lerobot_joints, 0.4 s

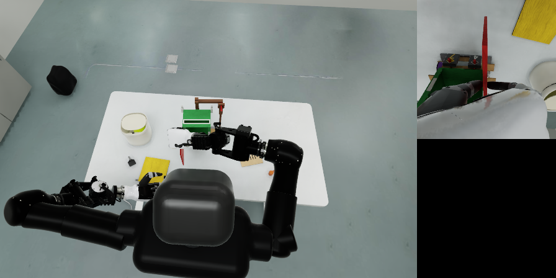R joints 100 -11 5 87 -129 21 18, 388 98 169, 31 3 -95, -10 99 -1, 4, tips -24 141 198, -32 165 213, -39 127 163, -60 130 156, -82 134 150. L joints -45 82 8 -121 -71 -15 30, 244 160 149, 75 -62 20, -20 -51 -83, 16, tips 28 119 189, 30 172 199, 37 127 148, 58 132 141, 79 136 135. Camera -81 -48 1099, 47 2 -88, 4 -100 -1
{"right_j1.pos": 100.2, "right_j2.pos": -10.5, "right_j3.pos": 4.9, "right_j4.pos": 87.2, "right_j5.pos": -129.1, "right_j6.pos": 20.9, "right_j7.pos": 18.3, "right_grip.pos": 4, "right_thumb_x.pos": -24.5, "right_thumb_y.pos": 140.6, "right_thumb_z.pos": 197.5, "right_index_x.pos": -32.4, "right_index_y.pos": 164.7, "right_index_z.pos": 212.7, "right_middle_x.pos": -38.9, "right_middle_y.pos": 127.3, "right_middle_z.pos": 162.9, "right_ring_x.pos": -60.4, "right_ring_y.pos": 130.3, "right_ring_z.pos": 156.3, "right_little_x.pos": -81.5, "right_little_y.pos": 133.8, "right_little_z.pos": 150.2, "left_j1.pos": -44.7, "left_j2.pos": 81.7, "left_j3.pos": 8.4, "left_j4.pos": -120.6, "left_j5.pos": -70.8, "left_j6.pos": -15.3, "left_j7.pos": 29.5, "left_grip.pos": 17, "left_thumb_x.pos": 28.4, "left_thumb_y.pos": 119.2, "left_thumb_z.pos": 188.6, "left_index_x.pos": 30.4, "left_index_y.pos": 171.6, "left_index_z.pos": 199.1, "left_middle_x.pos": 36.9, "left_middle_y.pos": 126.8, "left_middle_z.pos": 148.0, "left_ring_x.pos": 58.3, "left_ring_y.pos": 132.0, "left_ring_z.pos": 141.4, "left_little_x.pos": 79.5, "left_little_y.pos": 136.0, "left_little_z.pos": 134.9}

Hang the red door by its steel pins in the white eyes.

{"right_j1.pos": 100.8, "right_j2.pos": -9.9, "right_j3.pos": 3.1, "right_j4.pos": 85.4, "right_j5.pos": -127.6, "right_j6.pos": 18.8, "right_j7.pos": 17.9, "right_grip.pos": 0, "right_thumb_x.pos": -24.4, "right_thumb_y.pos": 140.7, "right_thumb_z.pos": 197.5, "right_index_x.pos": -32.4, "right_index_y.pos": 164.6, "right_index_z.pos": 212.7, "right_middle_x.pos": -38.9, "right_middle_y.pos": 127.3, "right_middle_z.pos": 162.9, "right_ring_x.pos": -60.3, "right_ring_y.pos": 130.3, "right_ring_z.pos": 156.2, "right_little_x.pos": -81.5, "right_little_y.pos": 133.8, "right_little_z.pos": 150.2, "left_j1.pos": -44.7, "left_j2.pos": 81.7, "left_j3.pos": 8.4, "left_j4.pos": -120.6, "left_j5.pos": -70.8, "left_j6.pos": -15.3, "left_j7.pos": 29.5, "left_grip.pos": 22, "left_thumb_x.pos": 28.4, "left_thumb_y.pos": 119.6, "left_thumb_z.pos": 188.5, "left_index_x.pos": 30.4, "left_index_y.pos": 171.4, "left_index_z.pos": 199.1, "left_middle_x.pos": 36.9, "left_middle_y.pos": 126.8, "left_middle_z.pos": 148.0, "left_ring_x.pos": 58.3, "left_ring_y.pos": 132.0, "left_ring_z.pos": 141.4, "left_little_x.pos": 79.5, "left_little_y.pos": 136.0, "left_little_z.pos": 134.9}
